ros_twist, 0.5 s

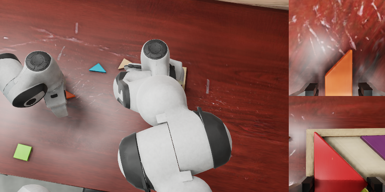R 571 -9 29, 6 -1 -100, 6 -100 2, 67. L 458 314 17, 0 0 -100, -89 -46 0, 50. Camera 91 -64 1226, 33 6 -94, 19 -98 0

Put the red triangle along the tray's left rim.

right_twist: {linear: {x: -0.001, y: 0.000, z: -0.001}, angular: {x: 0.00, y: 0.00, z: 0.00}}
right_gripper: {position: 0.061}
left_twist: {linear: {x: 0.000, y: 0.000, z: 0.000}, angular: {x: 0.00, y: 0.00, z: 0.00}}
left_gripper: {position: 0.050}
